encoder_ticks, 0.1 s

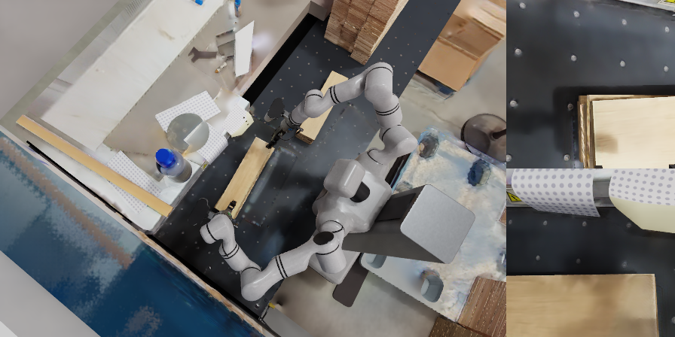R joints -52 -56 -32 -98 -10 -25 196, 377 -55 160, 25 29 -92, 18 -95 -25, 62. L joints -40 -64 84 82 94 110 -209, 348 295 156, 10 -24 -97, 7 -97 25, 62. Camera 210 329 1306, 14 -20 -97, -82 -57 0
1460,1416,1680,932,1930,1760,4279,62,1599,1324,3002,2983,3123,3297,-325,62

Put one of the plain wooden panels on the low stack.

1452,1397,1688,956,1937,1744,4282,62,1592,1324,3007,2977,3122,3301,-331,62
